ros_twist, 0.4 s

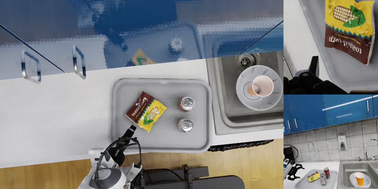R 409 117 120, 60 -48 -65, -50 41 -76, 86. Camera 421 71 1372, 10 -1 -99, -11 -99 0

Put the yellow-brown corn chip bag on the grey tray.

twist: {linear: {x: 0.000, y: 0.000, z: 0.003}, angular: {x: 0.01, y: 0.00, z: 0.00}}
gripper: {position: 0.088}
